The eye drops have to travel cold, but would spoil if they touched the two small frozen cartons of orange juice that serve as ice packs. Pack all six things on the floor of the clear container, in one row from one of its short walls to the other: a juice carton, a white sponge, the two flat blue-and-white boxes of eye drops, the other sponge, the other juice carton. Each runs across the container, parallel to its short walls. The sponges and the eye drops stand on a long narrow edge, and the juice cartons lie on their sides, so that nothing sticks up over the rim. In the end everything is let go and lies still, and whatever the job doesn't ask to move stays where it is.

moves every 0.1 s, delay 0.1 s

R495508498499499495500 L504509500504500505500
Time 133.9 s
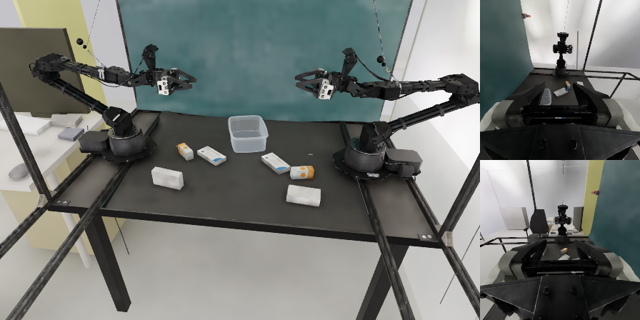C534 R543581491401486510510501600063 L459588505600500491491497400063

R490516496499498490500 L507518499508500510500
R485524493498497484500 L510526499511501515500
R483526490497496481500 L511526499512501517500
R483527488497495480484 L510526500512502518483
R485528488498495480484 L509525500513503518483
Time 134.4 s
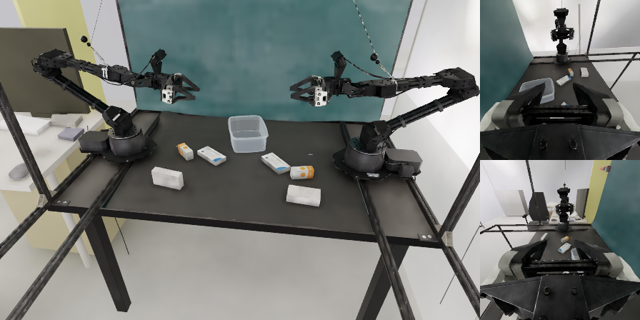C534 R539592490401508507507501600059 L461599504597521491489509401060

R488528487498495480491 L506525500513503518490
R490528487498495480500 L505524500512504517500
R492528487498496480500 L503524501512505517500
R493527487498496480500 L501524500511506517500
R496526487499496480500 L499523500510506517500
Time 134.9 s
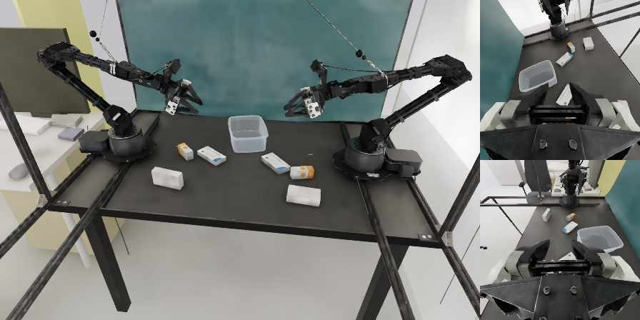C534 R535608485409541501502503600047 L463613504586550492477524406047

R498525487499496480500 L498522501510506518500
R501525487500496480500 L497520502510506517500
R503524487500496480500 L495520502509506517500
R505522487500496480500 L494519502509507517500
R506521488500497480500 L493518502509508518500
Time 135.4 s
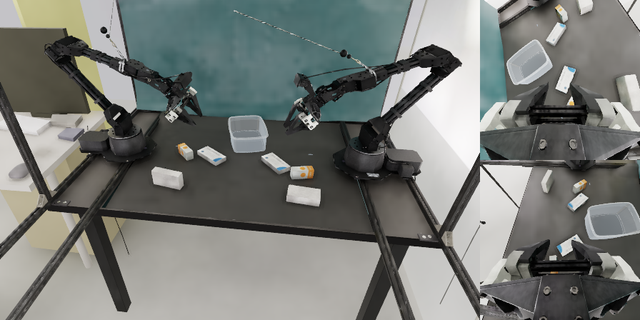C534 R536623481428569496497503600047 L460626504567574494460529413047

R508520488500497480500 L491516502508509518500
R510520488501497480500 L490515503508509518500
R511517489501497481500 L489513503507509517500
R512516489501497481500 L488513502506509517500
R513515490502497480500 L487511503505509518500
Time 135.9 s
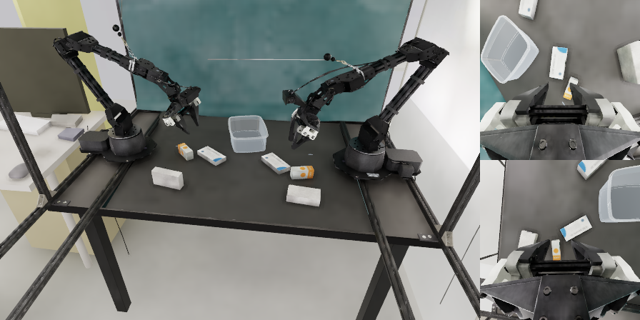C534 R543636477459591495494503600047 L453637505538592497437524426047

R514514491502497480500 L487511503505509518500
R515514491503497480500 L486510503504510518500
R514513492503497482500 L487509502504510516500
R509508494502498488500 L491505502502506511500
R505506495501499493500 L495505501501504507500
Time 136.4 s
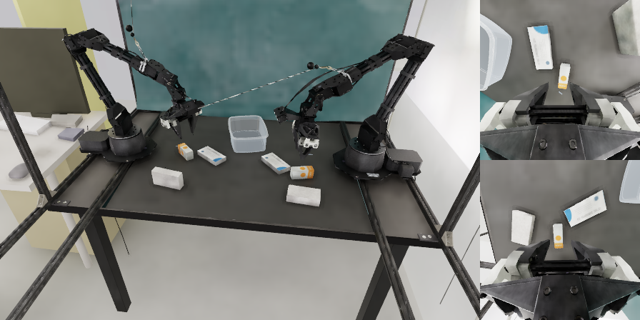C534 R550643474487599498490501600047 L446644507513599499423510437047

R503506496501499495500 L497506501501503505500
R503506496500499496500 L498507501501502504500
R502504497500499497500 L498505501501502504500
R501503497501499498500 L498504500500502503500
R502503497501499498500 L498504500500502503500
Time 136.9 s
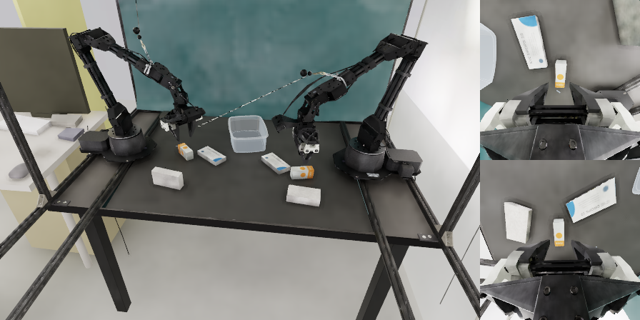C534 R552648474496600499490501599047 L444648507504600500420504441047

R502504496500499498500 L498504500500502503500
R502504497500500497500 L498505500500502503500
R502503497 L499502500
R500500497
R499497497
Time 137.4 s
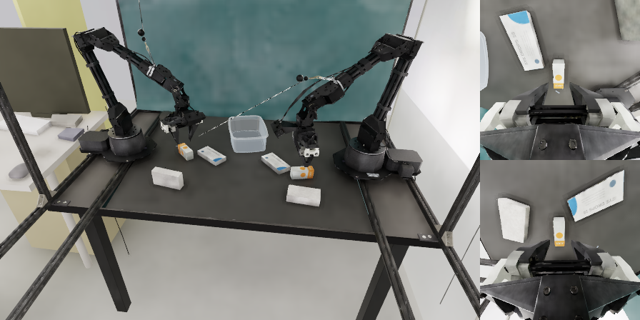C534 R553650474501600500489500599047 L443650507500600501418500443047

R499497497 L500498500
R499497497 L500498500
R499497497
R499497498
R499497499
R499497499
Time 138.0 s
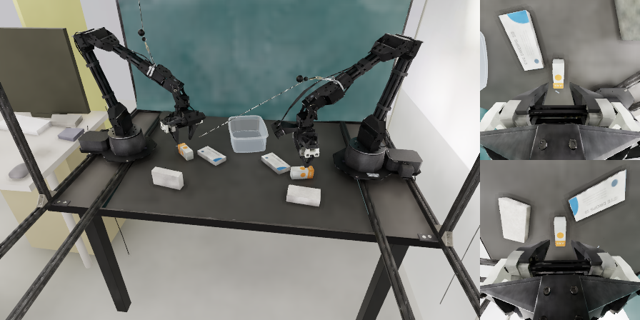C534 R554650473501600500489500599047 L443650507500600501418500443047

R499498499
R499498500
hold
hold
hold
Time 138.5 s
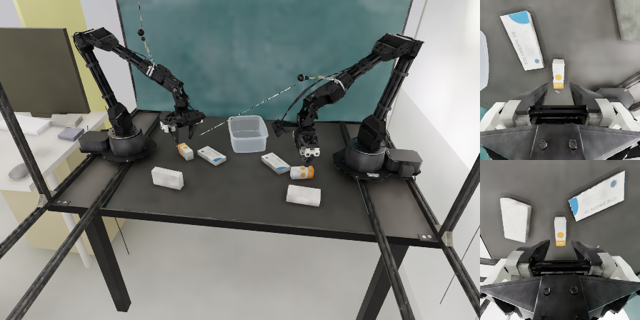C534 R553650473500600500489500599047 L443650507500600500418500443047

hold
L501513501
L501526500
L499533501
L497531501
L497523501
L497516501
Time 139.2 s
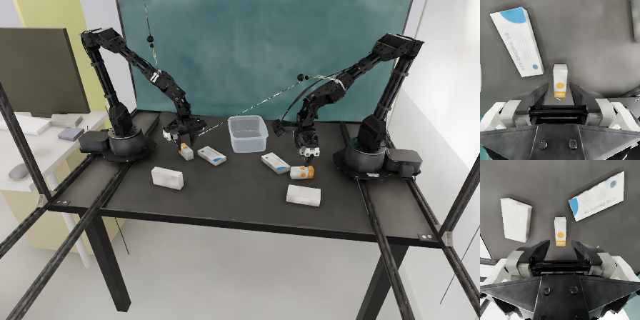C534 R553650473500600500489500599047 L444659507502600500418501443047

L496510500
L496507500
L496505501
L495504501
L495504501
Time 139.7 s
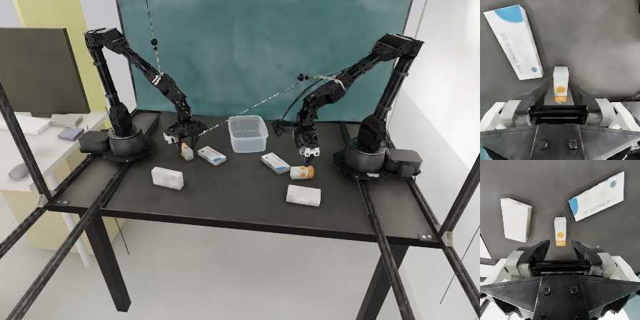C534 R553650473500600500489500599047 L445661507502600500418501443047

L496504501
L496503500501500501460
L498501500501500500460
L498501500500500500467
L499500499500500500478
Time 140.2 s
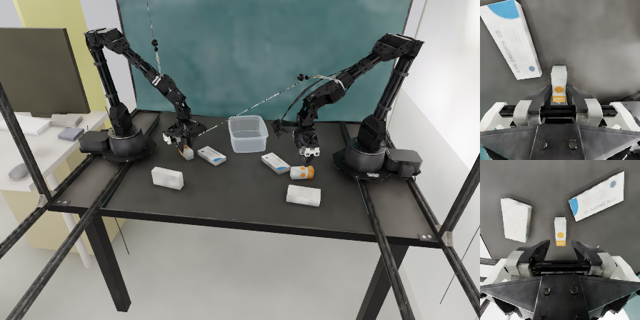C534 R553650473500600500489500599047 L444662507501600501418501443023

L499500499500500500478
L500500499500500500478
L500491500
L501481500
L507469505501495499490
L515461510503491497490
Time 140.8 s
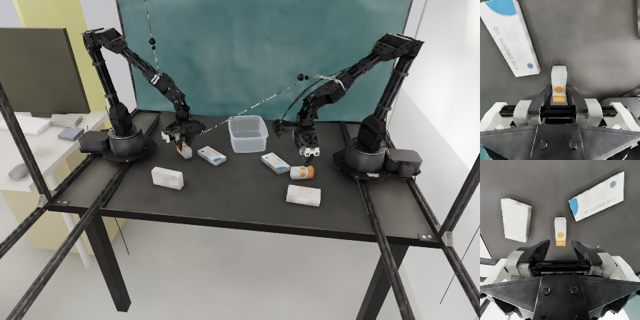C534 R553650473500600500489500599047 L442659508499600501418500442024

L521464518504485495475
L524470525505481494473
L526475528506479493473
L527477529506478493473
L530478530506480494490
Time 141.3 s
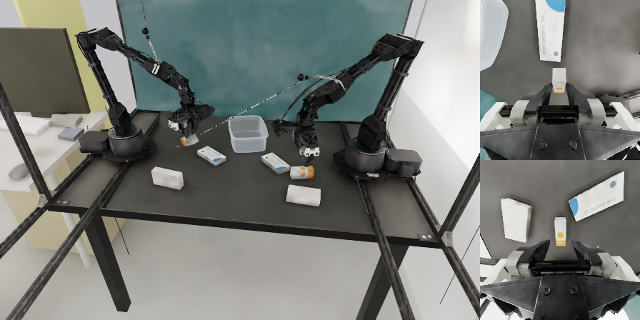C534 R553650473500600500489500599047 L449648516502600508436508424026

L532478530506481494478
L526483523504486496478
L528483521504488496479
L532482522504487497490
L536480524505486496490
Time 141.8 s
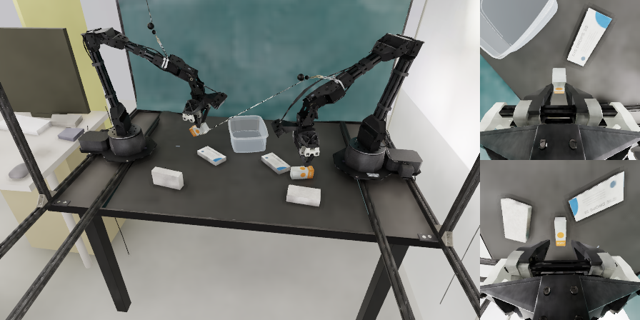C534 R553650473500600500489500599047 L461641527504599516459517410023

L538481524505487497490
L540482523504489497490
L542482522504489497490
L530485516503492497490
L530486517504492497490
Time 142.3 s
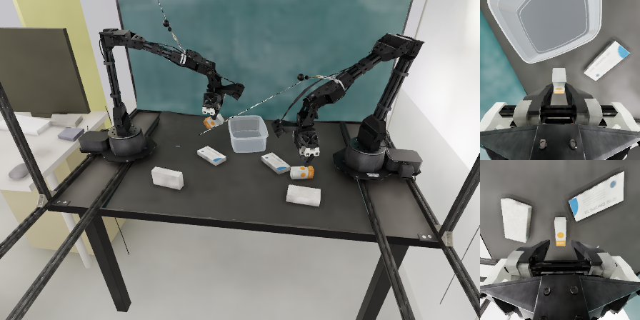C534 R553650473500600500489500599047 L474637535502598522474521406023

L534485521504491497490
L539484524505489497490
L529486519504492497490
L529487520504491497490
L533487522504489497490
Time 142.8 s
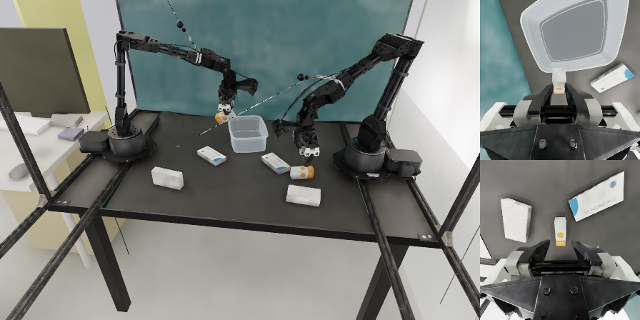C534 R553650473500600500489500599047 L487634542499596527487526404023

L535487525505488496490
L527488521504490496490
L522493518504492496490
L519495516504493496490
L517497515503494496490
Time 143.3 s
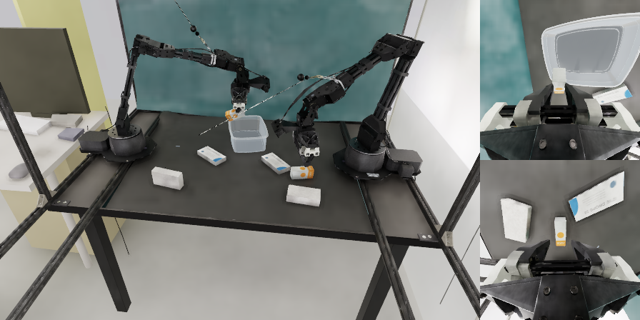C534 R553650473500600500489500599047 L496635549495595530499530405023

L514496514503495496490
L512495514503495497490
L511494513503496497490
L510493513503496496490
L509492512503496496490
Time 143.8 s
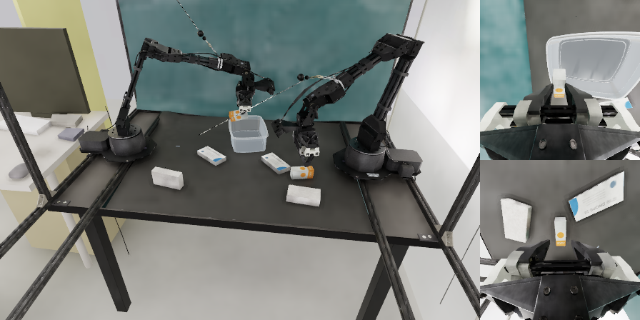C534 R553650473500600500489500599047 L500638552494595532505532405023

L510492511502496496490
L509491510502497496490
L507488509502498496490
L505487507502498496490
L505487506502499497490
